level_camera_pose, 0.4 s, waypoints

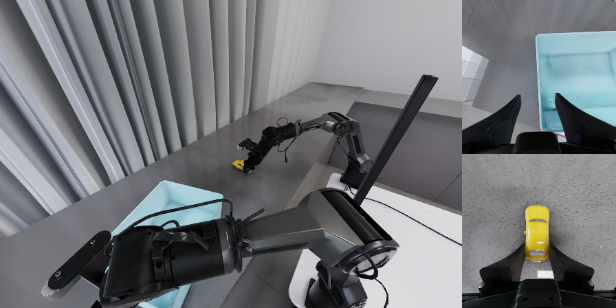R 82 516 652, -34 91 26, 60 0 80, 42. L -193 386 126, -44 88 17, 33 -2 94, 60. Camera 533, 0 55 83, 100 0 0
R520629413466591526560500580042 L452596282456588517533498594060

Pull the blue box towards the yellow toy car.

R520626414462588530557497582038 L450599283455588517533499594060
